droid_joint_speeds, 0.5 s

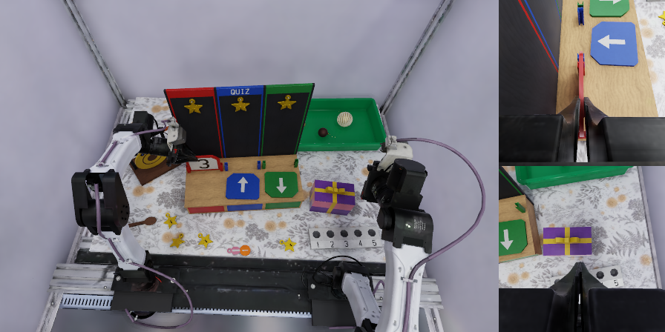R joints -9 49 70 -57 -2 -1, 226 -331 304, 82 -8 -57, -10 -99 0, 0. L joints 2 104 81 -56 69 81, 366 177 175, 11 -93 -35, -99 -10 -5, 5. Camera -148 -20 999, 51 1 -86, 4 -100 1

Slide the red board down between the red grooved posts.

[0.00, 0.00, 0.00, 0.00, 0.00, 0.00, 1.00, 0.00, -0.02, -0.03, 0.04, 0.00, -0.03, 0.68]
